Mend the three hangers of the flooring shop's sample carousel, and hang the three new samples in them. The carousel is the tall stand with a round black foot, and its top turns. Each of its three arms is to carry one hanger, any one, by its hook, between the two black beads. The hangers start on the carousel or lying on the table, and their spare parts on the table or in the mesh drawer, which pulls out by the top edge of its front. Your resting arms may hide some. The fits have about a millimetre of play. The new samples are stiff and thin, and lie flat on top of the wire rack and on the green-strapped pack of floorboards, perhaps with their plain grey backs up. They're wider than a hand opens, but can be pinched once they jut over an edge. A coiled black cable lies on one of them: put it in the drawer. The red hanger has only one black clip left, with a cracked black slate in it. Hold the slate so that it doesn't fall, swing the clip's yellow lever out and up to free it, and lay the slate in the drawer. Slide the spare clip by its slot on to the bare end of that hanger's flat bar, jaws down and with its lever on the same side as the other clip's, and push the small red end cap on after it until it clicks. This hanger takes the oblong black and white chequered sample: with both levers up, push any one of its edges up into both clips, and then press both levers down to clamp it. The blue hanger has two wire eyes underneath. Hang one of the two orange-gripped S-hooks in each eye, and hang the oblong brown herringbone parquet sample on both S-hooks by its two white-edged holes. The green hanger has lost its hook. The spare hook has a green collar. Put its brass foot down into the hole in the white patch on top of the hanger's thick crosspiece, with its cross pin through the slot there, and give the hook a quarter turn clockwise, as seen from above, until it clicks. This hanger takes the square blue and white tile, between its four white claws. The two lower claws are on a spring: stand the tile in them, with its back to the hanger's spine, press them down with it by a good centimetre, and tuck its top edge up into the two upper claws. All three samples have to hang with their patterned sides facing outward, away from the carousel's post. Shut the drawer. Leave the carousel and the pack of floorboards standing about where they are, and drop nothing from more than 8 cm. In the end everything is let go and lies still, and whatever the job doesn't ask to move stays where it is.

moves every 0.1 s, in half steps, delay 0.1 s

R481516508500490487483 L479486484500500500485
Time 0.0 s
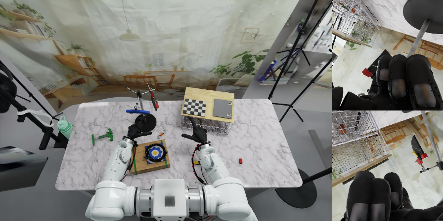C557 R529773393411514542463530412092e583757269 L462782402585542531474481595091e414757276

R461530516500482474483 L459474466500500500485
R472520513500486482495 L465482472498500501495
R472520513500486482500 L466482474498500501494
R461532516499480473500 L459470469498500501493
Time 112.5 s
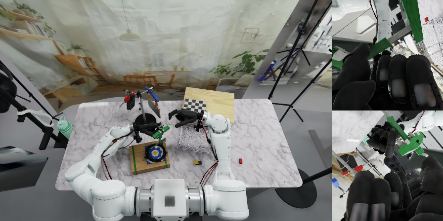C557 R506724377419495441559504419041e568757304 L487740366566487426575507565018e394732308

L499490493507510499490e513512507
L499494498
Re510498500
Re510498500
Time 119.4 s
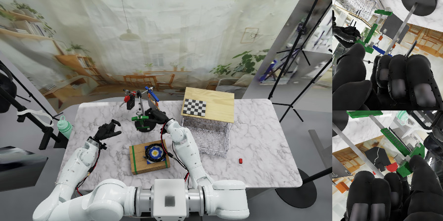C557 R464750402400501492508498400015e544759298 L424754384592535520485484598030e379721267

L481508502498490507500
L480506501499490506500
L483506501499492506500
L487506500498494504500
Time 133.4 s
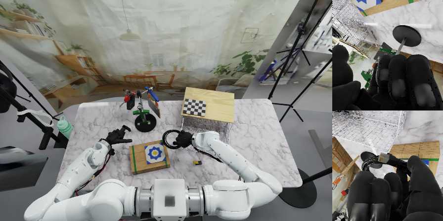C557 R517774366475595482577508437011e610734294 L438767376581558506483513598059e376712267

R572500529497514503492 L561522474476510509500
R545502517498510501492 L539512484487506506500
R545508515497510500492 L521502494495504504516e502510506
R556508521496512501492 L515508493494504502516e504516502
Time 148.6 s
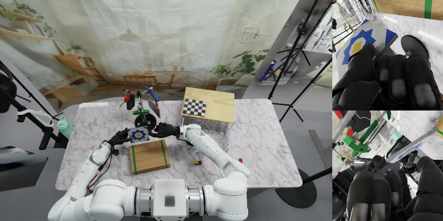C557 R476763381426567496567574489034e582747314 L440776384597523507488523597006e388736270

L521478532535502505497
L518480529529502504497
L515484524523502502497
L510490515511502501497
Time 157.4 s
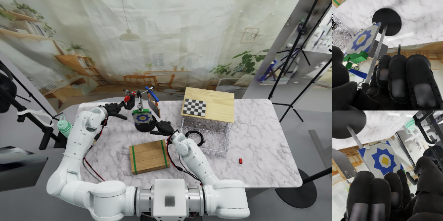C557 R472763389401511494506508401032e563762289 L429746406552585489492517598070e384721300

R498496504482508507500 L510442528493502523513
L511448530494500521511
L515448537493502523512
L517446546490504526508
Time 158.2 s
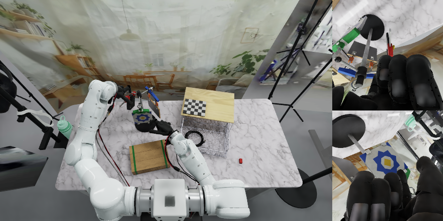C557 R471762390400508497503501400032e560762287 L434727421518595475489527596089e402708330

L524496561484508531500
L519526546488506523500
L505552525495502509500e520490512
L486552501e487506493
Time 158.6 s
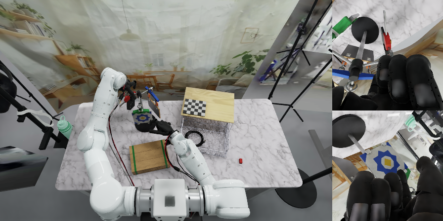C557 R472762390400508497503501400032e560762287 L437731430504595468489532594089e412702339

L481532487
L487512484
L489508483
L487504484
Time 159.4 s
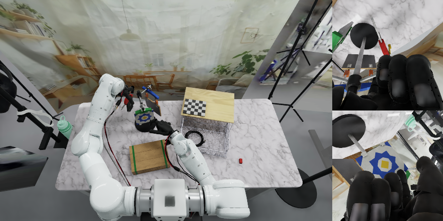C557 R472762390400508497503501400032e560762287 L433735424504594467488533594089e405704334

L489502480
L492504481
L495506478
L498506478
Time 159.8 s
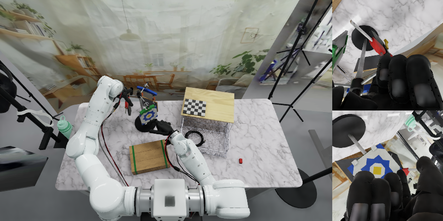C557 R472762390400508497503501400032e560762287 L432734420503595468488532594089e401704331

L499506480
L501506479e480492485
L502504477e480488485
L502504480
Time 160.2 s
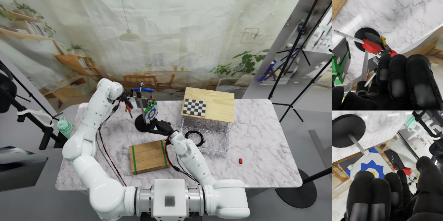C557 R472762390400508497503501400032e560762287 L432734416504595468488533594089e398703329

L506504482
L509506482
L512506483
L515506483
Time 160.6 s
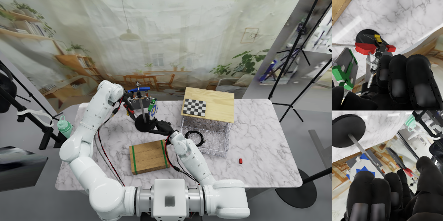C557 R472762390400508497503501400032e560762287 L434734413503595468488532594089e396703327

L515506483498502501500e489488493
L516506485e491486495
L514504489
L515502493
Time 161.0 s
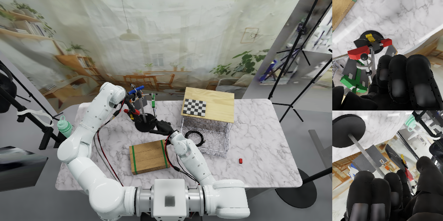C557 R472762390400508497503501400032e560762287 L437735410503595467488533594089e395702326

L515502493
L513502494
L515502496
L516504495e498486501
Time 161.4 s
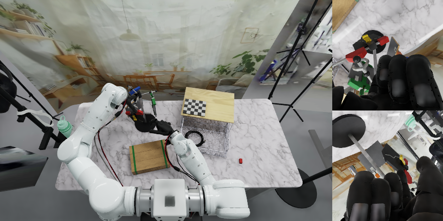C557 R472762390400508497503501400032e560762287 L439735409503594467488533594089e395701327

L516504495e497484500
L509502498
hold
hold
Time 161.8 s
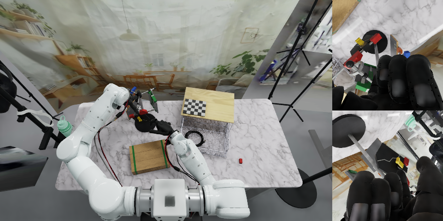C557 R472762390400508497503501400032e560762287 L441735409503594467488533594089e395699327

hold
hold
hold
hold
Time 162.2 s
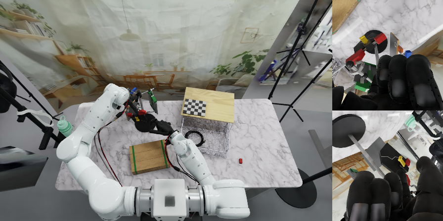C557 R472762390400508497503501400032e560762287 L441735409503594467488533594089e395699327

hold
hold
hold
hold
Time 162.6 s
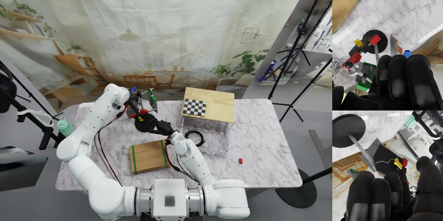C557 R472762390400508497503501400032e560762287 L441735409502594467488533594089e395699327

hold
hold
hold
hold
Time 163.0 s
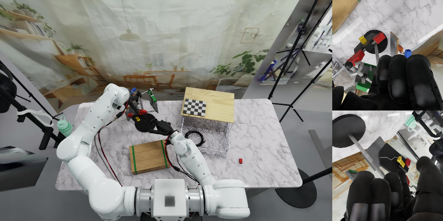C557 R472762390400508497503501400032e560762287 L441735409502594467488533594089e395699327

hold
hold
hold
hold
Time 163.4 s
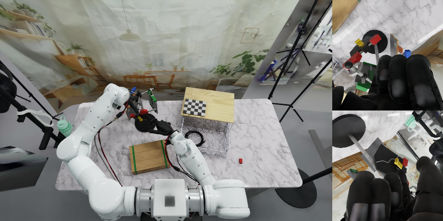C557 R472762390400508497503501400032e560762287 L441735409502594467488533594089e395699327

hold
hold
hold
hold
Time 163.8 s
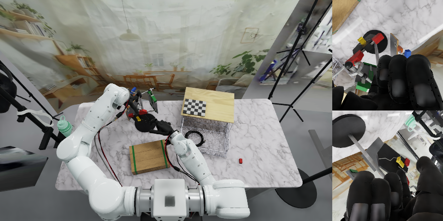C557 R472762390400508497503501400032e560762287 L441735409502594467488533594089e395699327

hold
hold
hold
hold
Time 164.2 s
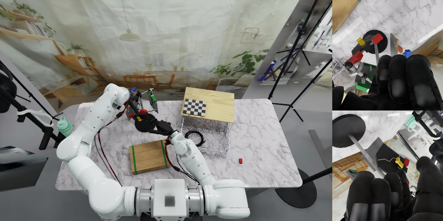C557 R472762390400508497503501400032e560762287 L441735409502594467488533594089e395699327

hold
hold
hold
hold
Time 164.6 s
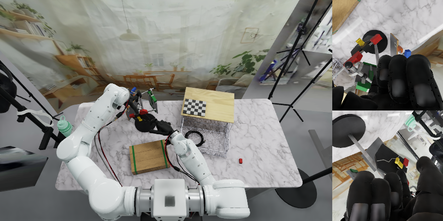C557 R472762390400508497503501400032e560762288 L441735409502594467488533594089e395699327

hold
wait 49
R502504509 L499470496503502500500
R504508515 L501440492
R504506515 L503444495
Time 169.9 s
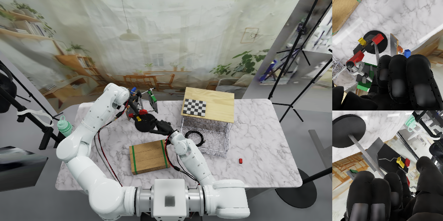C557 R472763391400508497503501400031e560762288 L441730407502594467489533594090e394698326

R503504516 L513468497517506505500
R504504520 L525488493529512510500
R505504522498502501500 L527500489533514512486e472498469
R505504522 L526510487530514512486e473500470
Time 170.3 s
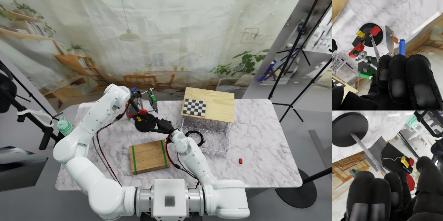C557 R473765394400508497503500400031e560762291 L446726407496599485493515599083e392697324

R505504522 L523512487531514513494
R505502525 L527512486533516512500
R505502525 L527520483530516512500
R503502523 L525522483530516512500
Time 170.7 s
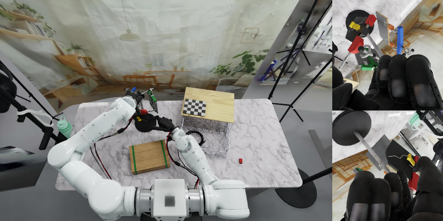C557 R474766399400508498502500400031e559761294 L450727406486599510503490599076e387699319

R503502523 L519522485523514510490
R502500524 L514522486516510507490
R500500526 L514520489519512508492
R499500524 L518524488523514510495
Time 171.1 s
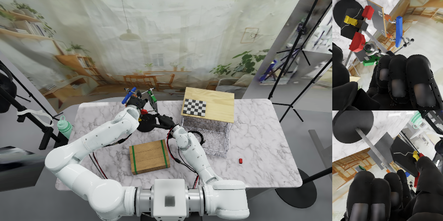C557 R475766403400508498502500400031e558760298 L454730404482594529513473595063e385701314

R499500524 L517532483524516511500
R498500523 L519538482527520511500
R496498524 L510536484520516509488
R493498523 L506532485511510507488
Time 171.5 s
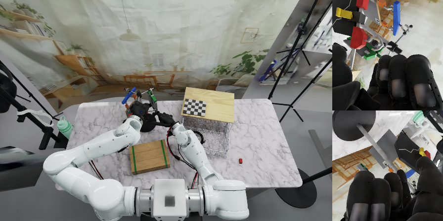C557 R474767408400508498502500400031e557759302 L458735402480585549527457586053e382704310

R492498525 L507528489515512509493
R490498523 L508532488520516512500
R489498522 L504544486521518514500
R488498520498502501500 L503548485524518514500
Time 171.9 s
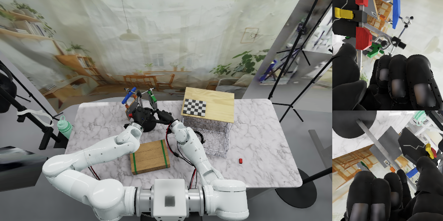C557 R473767412400508498502500400031e555757306 L460739400480574564540446574045e381706306

R492498512 L497542487516512510486
R495496504 L497534490506508508486
L496528495516512513494
L497538493524518517500
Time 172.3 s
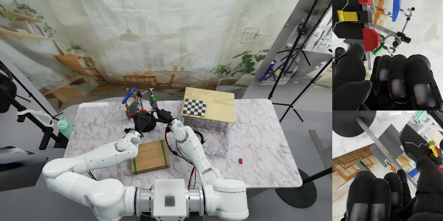C557 R472767414400508498502499400031e553757307 L460744399481563576551441562031e380708303

L491552489521518519500
L490552490522516521500
L489548493523516522500e502522490
L491550492522516524500e504524492
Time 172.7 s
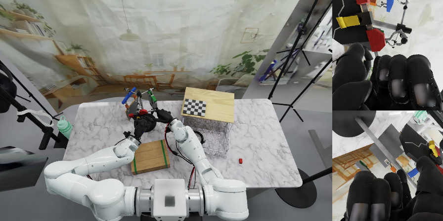C557 R472767414400508498501499400031e553757307 L459753397484545588568440543030e380711302

L488546494522516521500
L489544496523516522500
L487544497523514525500
L487544497520512525500
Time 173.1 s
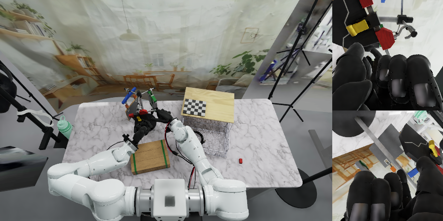C557 R472767414400508498501499400031e553757307 L458760396489525596581446523030e382715301

L492528499511508514500
L493524498510506512500
L495522497515508516500
L490526498514506517500
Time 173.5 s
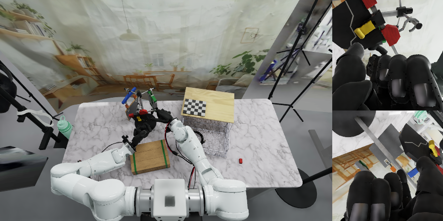C557 R472767414400508498501499400031e553757307 L456765396493513599588454512030e383717302

L493516501508502509500
L496512501505502506500e504514492
L497514500508506509500e502516490
L493516501509506511500
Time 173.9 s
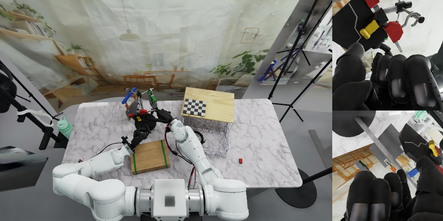C557 R472767414400508498501499400031e553757307 L456768396496507600592461506030e384719302

L493516501512504511500
L494512499510504510500
L496508501
hold
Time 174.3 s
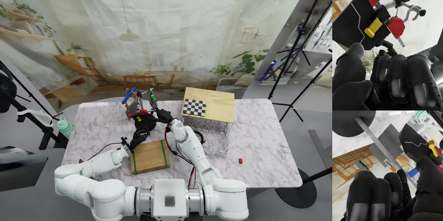C557 R472767414400508498501499400031e553757307 L454771396499501600594466502030e384721302

hold
hold
R483514495 L496494508
R471524493502500499500 L494492515
R471524490 L496492514
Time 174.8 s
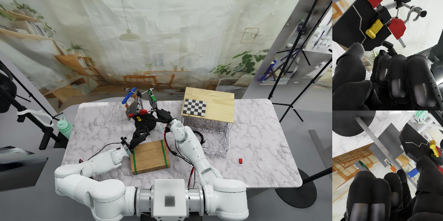C557 R469769413400508499501500400031e552756307 L454771397499501600594466502030e385721303

R475514495 L496490514
R475508497 L496492514
R473508496 L496492514
R485506497 L499494508
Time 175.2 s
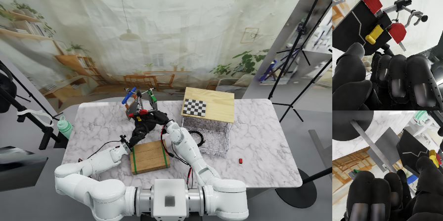C557 R465770413400508499501500400031e549756308 L453770399498501600594466502030e385721303

R487504497499500498494 L498494507e501508494
R486504499499500498494 L496494508e501510492
R482504497 L493496508
R483504498 L496498508
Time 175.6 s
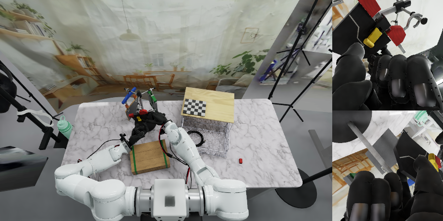C557 R462771413400508499501500400025e547756308 L453768400499500600594466501030e385722303

R483504498 L496498508
R489502499 L498496507
R496502498500500500476 L498496504
R500504500500500500476
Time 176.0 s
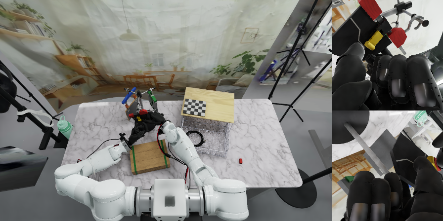C557 R460771413400508499501500400006e546755309 L452768401499501600594466502030e385722303

R499504498
R499504498
R499504498
R499504498
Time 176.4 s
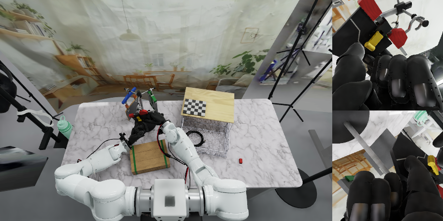C557 R460771413400508499501500400006e546755309 L452768402499501600594466502030e385722303

R500504497
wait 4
L499500508502502499500
L500500518
L499500524500504500500
L499500521
L499500514501502502479
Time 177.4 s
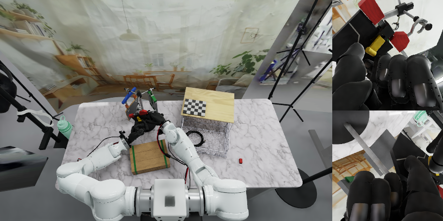C557 R460771413400508499501500400006e546755309 L451768406501500600594466499030e386722305

L503504503501502502479
L502504499500500500495e501508494
L500504497500500500495e499508493
L500504497500500500495
